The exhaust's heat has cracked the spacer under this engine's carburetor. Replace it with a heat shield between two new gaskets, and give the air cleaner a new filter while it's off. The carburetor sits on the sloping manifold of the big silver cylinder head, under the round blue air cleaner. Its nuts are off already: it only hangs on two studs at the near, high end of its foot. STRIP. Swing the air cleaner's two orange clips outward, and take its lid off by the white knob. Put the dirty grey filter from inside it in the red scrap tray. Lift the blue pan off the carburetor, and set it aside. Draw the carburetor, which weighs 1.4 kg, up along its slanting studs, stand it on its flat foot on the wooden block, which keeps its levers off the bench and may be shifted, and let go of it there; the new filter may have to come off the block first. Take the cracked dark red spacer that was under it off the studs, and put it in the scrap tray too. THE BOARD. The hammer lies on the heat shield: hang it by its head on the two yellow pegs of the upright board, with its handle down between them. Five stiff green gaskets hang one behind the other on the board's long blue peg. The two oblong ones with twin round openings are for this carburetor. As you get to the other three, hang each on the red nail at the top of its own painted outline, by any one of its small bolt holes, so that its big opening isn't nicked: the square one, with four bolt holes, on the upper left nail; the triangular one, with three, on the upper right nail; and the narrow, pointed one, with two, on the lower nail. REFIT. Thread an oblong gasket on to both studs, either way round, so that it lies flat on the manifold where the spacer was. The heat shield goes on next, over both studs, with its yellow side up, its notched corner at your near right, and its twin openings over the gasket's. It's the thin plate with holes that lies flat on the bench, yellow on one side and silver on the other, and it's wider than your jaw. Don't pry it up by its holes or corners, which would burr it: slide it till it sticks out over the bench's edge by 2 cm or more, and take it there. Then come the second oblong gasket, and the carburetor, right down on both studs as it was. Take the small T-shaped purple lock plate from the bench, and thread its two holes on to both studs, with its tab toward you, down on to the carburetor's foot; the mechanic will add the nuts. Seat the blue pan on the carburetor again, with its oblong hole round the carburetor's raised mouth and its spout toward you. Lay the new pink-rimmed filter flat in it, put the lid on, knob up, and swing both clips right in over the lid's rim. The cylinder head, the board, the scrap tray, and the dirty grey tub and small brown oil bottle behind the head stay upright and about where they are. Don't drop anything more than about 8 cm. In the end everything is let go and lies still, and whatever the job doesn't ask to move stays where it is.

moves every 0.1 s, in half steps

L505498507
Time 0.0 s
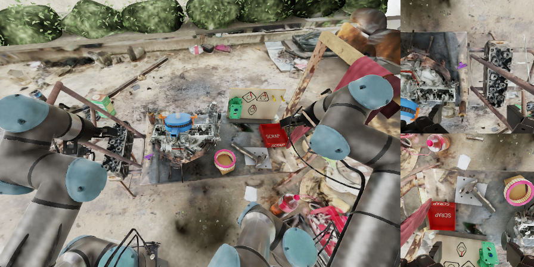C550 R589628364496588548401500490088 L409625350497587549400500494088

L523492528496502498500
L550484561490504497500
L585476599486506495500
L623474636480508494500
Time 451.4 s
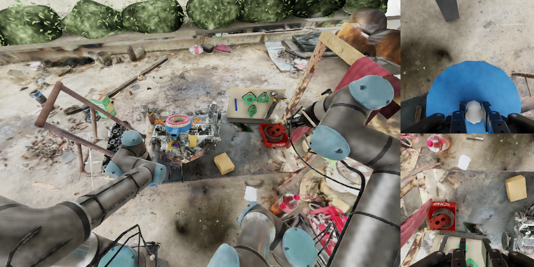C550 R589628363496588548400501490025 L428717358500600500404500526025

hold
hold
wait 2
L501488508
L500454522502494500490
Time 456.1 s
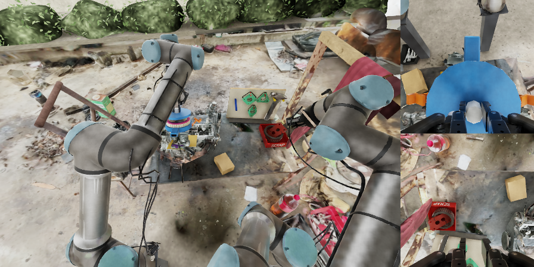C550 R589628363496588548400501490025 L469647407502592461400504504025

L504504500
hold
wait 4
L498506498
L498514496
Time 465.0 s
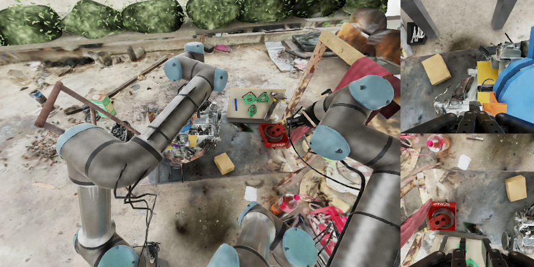C550 R589628363496588548400501490025 L496653403503598481400504505000

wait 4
L502498500
L506496501
L508488505
L509480507
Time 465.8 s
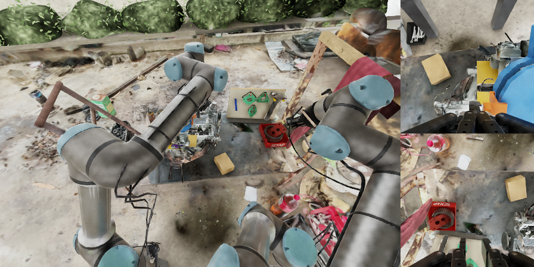C550 R589628363496588548400501490025 L496653404503598481400504504000

L509470511
L509464513
L507466513
L505464513
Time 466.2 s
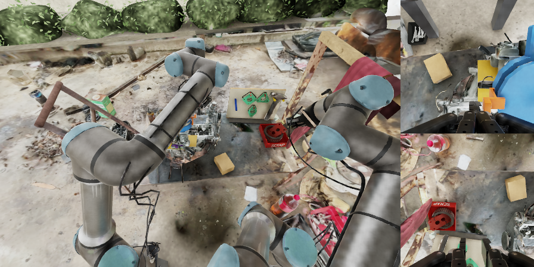C550 R589628363496588548400501490025 L497649405503598481400504504000

L503464514
L501472510
L501480508
L502488504
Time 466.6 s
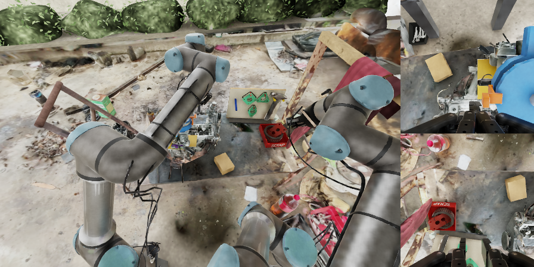C550 R589628363496588548400501490025 L497646406503598481400504504000

L502494502
L502496500
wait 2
L485500505
L440506518506500497500
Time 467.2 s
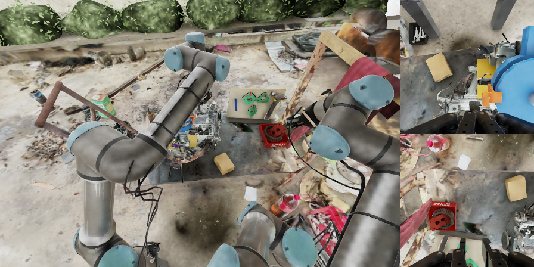C550 R589628363496588548400501490025 L497646407503598481400504504000

L372514532513500495500
L299524539521500494500
L235532535527500495500
L279526525522500496500
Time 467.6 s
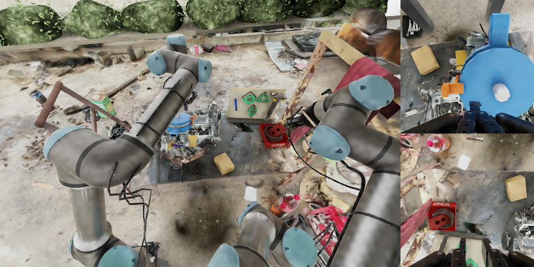C550 R589628363496588548400501490025 L477648411505599488400506505000

L256532509526498499500
L256536490526498501500
L261538479526498502500
L300532475522498504500
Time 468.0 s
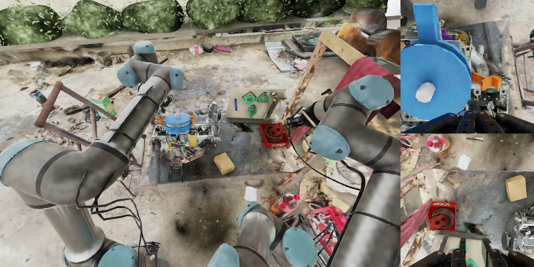C550 R589628363496588548400501490025 L448652412506600498400506505000

L360524476514498503500
L415514484508500503500
L455506490
L478502494
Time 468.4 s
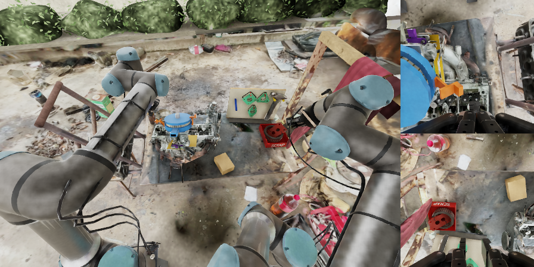C550 R589628363496588548400501490025 L435655410504600503400504505000

L490500497
L494500497
hold
hold
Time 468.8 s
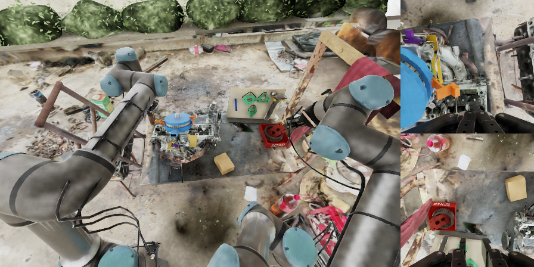C550 R589628363496588548400501490025 L434655409504600503400504505000

hold
L502510496
L503520492
L503532486
L504538484
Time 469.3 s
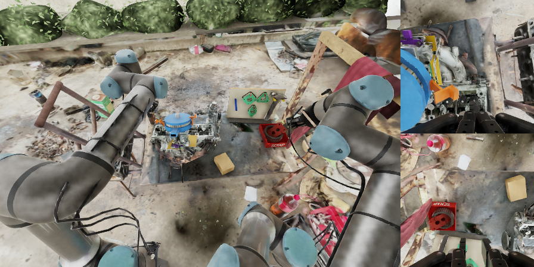C550 R589628363496588548400501490025 L434657408504600503400504505000

L506540482
L508542483
L510542483
L509534487
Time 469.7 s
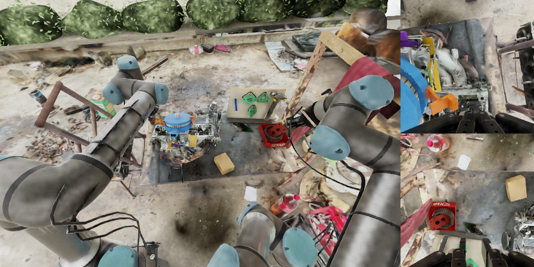C550 R589628363496588548400501490025 L434661406504600503400504505000

L513524491
L515514493
L520500500
L522488504
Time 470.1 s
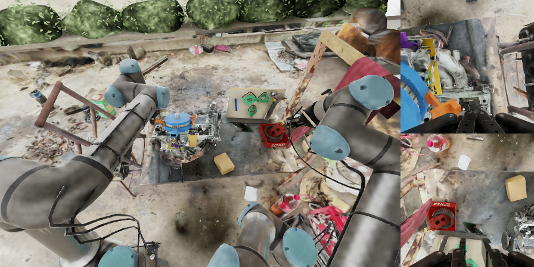C550 R589628363496588548400501490025 L435664405504600503400504505000

L525476508
L527468513
L529466513
L533468513
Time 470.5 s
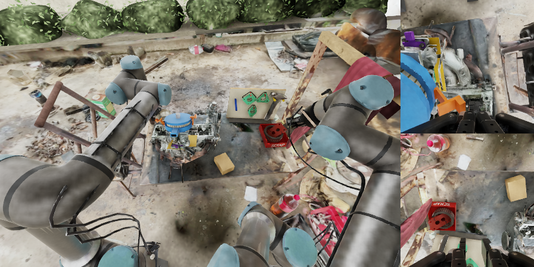C550 R589628363496588548400501490025 L437660406504600503400504505000

L533472511
L533476509
L527484509
L522488506
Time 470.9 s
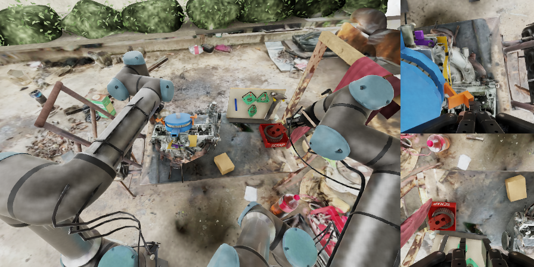C550 R589628363496588548400501490025 L441657407504600503400504505000

L516494504
L512498503
L508500501
L506500501
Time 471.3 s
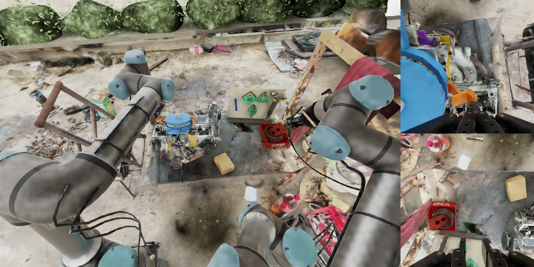C550 R589628363496588548400501490025 L442656408504600503400504505000

L506502501
L504502502
hold
hold
hold
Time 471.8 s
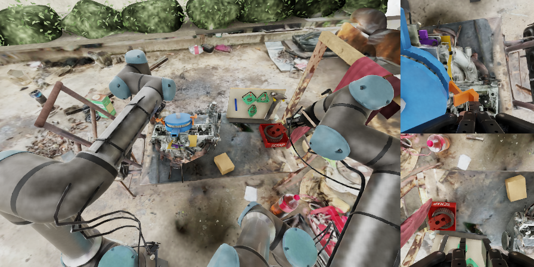C550 R589628363496588548400501490025 L443656408504600503400504505000

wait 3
L490498499
L480500500
L470504499
L460508496
L464510497
L471518493
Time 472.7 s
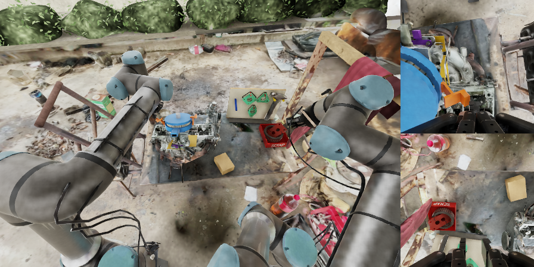C550 R589628363496588548400501490025 L440657408504600503400504505000

L477524490
L483524490
L489526487
L495526487
